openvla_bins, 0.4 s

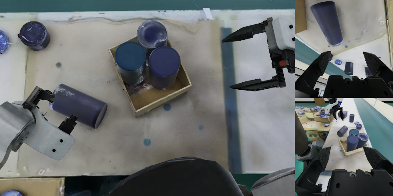R 149 -61 550, -91 18 37, -9 -96 25, 81. L -214 38 613, -11 -3 99, -59 81 -4, 82. Camera 717, 0 -23 -97

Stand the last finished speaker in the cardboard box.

128 128 128 128 128 128 253 167 118 141 121 143 109 255
